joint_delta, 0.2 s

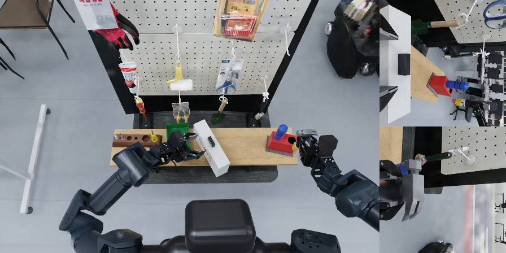R joints -47 -110 72 -140 -94 -2 -28, 423 -376 371, 89 4 -46, 4 -100 0, 30. L joints -23 45 -32 -129 48 49 -17, 432 24 318, 39 -82 -43, -90 -43 0, 68. Camera 15 48 1322, 44 1 -90, -1 -100 -2

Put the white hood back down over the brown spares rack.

R503500509509507491505470 L500500500500500500500501
